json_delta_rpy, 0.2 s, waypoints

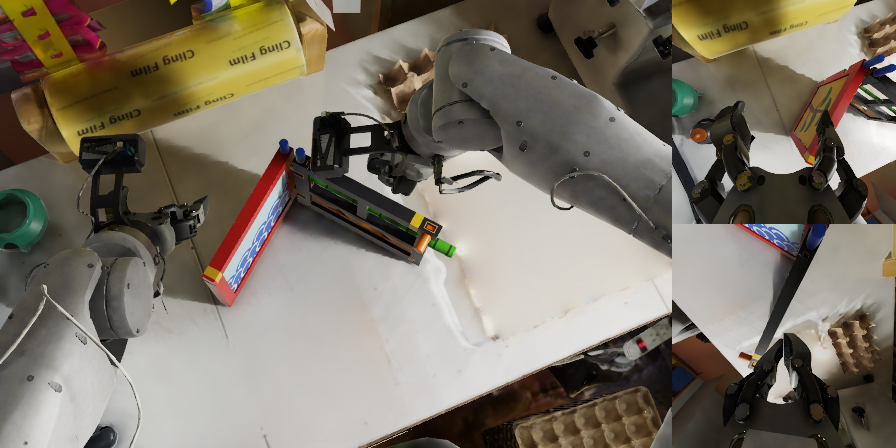R 492 -189 190, 12 26 -96, 91 -42 0, 0. L 560 82 191, 57 -32 -76, -36 -93 12, 89. Camera 200 2 1063, 28 -12 -95, -39 -92 0

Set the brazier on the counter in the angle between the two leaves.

{"left": {"position": {"x": 0.5, "y": 1.4, "z": -0.6}, "rotation": {"roll": 0.0, "pitch": 0.0, "yaw": 0.3}}}
